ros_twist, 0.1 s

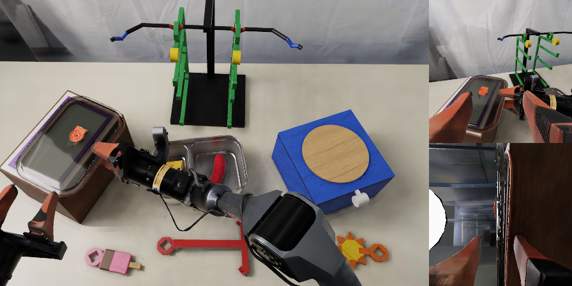R 355 214 160, 40 92 1, -1 2 -100, 40. L 192 255 320, 97 -18 -17, -18 -98 -2, 58. Camera -20 -20 849, 50 0 -86, 1 -100 0

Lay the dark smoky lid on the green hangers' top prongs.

right_twist: {linear: {x: -0.008, y: 0.001, z: 0.012}, angular: {x: 0.01, y: -0.07, z: 0.06}}
right_gripper: {position: 0.000}
left_twist: {linear: {x: 0.000, y: 0.000, z: 0.000}, angular: {x: 0.00, y: 0.00, z: 0.00}}
left_gripper: {position: 0.059}
